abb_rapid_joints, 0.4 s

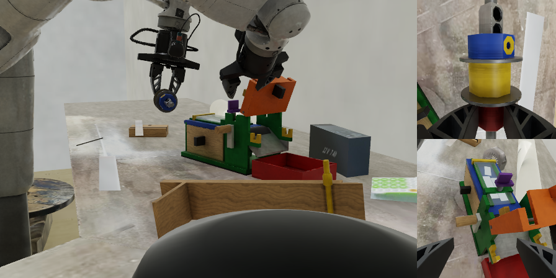R joints 40 -35 -53 -80 72 -12 63, 490 -192 209, 15 77 -62, 97 0 23, 64. L joints 130 88 -136 -86 -80 41 -69, 350 -19 183, -17 0 -99, -98 9 17, 26. Camera 49 -1060 294, 37 91 -19, 93 -37 0
T_ROB_R: MoveAbsJ [39.8,-35.2,-52.5,-79.7,71.7,-11.6,63.2], vmax, fine, tool0;
T_ROB_R: g_MoveTo 64.1;
T_ROB_L: MoveAbsJ [130.4,88.0,-135.9,-85.6,-80.3,40.6,-68.6], vmax, fine, tool0;
T_ROB_L: g_MoveTo 25.9;

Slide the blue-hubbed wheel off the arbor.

T_ROB_R: MoveAbsJ [43.6,-22.9,-52.0,-95.1,69.2,-10.9,57.5], vmax, fine, tool0;
T_ROB_R: g_MoveTo 64.8;
T_ROB_L: g_MoveTo 9.3;
